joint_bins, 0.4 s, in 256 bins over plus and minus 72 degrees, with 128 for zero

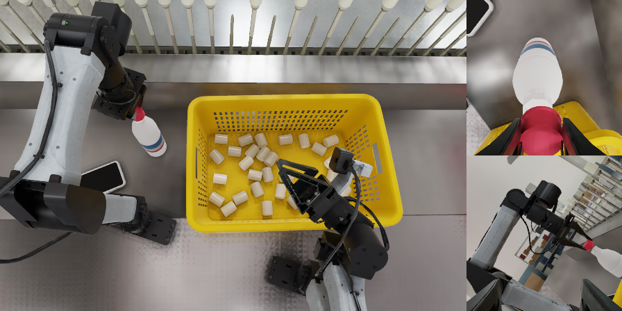R joints 5 44 10 72 -63 95, 170 -68 321, 28 92 28, 54 9 -83, 56. L joints 13 82 87 -94 0 -76, 218 284 237, 3 0 -100, 100 -2 3, 30. Camera -1 -7 830, 31 7 -95, 32 -95 3

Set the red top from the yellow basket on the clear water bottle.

128 128 128 129 128 129 146 128 126 122 132 128 128 49
